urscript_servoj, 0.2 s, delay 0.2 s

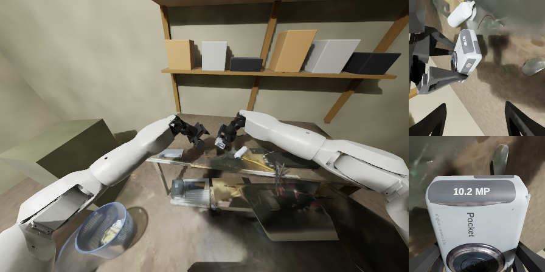R joints -76 -35 81 77 23 30 56, 742 -55 113, 27 39 -88, 20 87 45, 63. L joints 57 44 -56 -96 -27 -26 49, 682 57 175, 37 -66 -65, -15 65 -75, 60. Torso joints -450. Base. Camera 154 61 595, 79 0 -61, 0 -100 0
servoj([-1.3313, -0.6160, 1.4132, 1.3508, 0.3934, 0.5260, 0.9724]) # right
rq_move(76) # right
servoj([0.9921, 0.7662, -0.9814, -1.6682, -0.4691, -0.4492, 0.8548]) # left
rq_move(85) # left
set_torso([-0.450])
set_base([0.000, 0.000, 0.0000])

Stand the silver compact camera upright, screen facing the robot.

servoj([-1.3212, -0.6297, 1.4015, 1.3482, 0.4875, 0.6655, 0.8187]) # right
rq_move(107) # right
servoj([0.9760, 0.7602, -0.9794, -1.6369, -0.5576, -0.5905, 0.7085]) # left
rq_move(84) # left
